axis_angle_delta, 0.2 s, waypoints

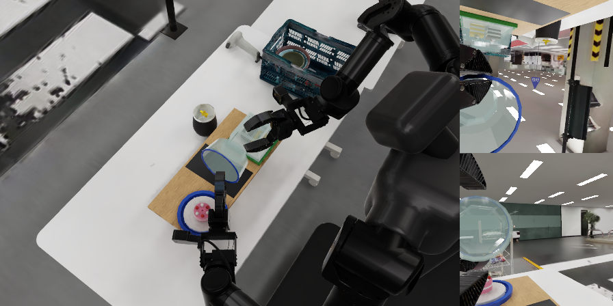R 434 -22 272, 53 85 -1, -3 0 -100, 101. L 436 86 215, 55 -83 9, 3 13 99, 8. Camera 91 552 1332, 28 -42 -86, -83 -55 0

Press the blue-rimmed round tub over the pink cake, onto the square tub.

right position: 0.3 2.0 -0.1; rotation: 0.84 0.55 0.01 3.5; gripper: 10.2
left gripper: 0.0
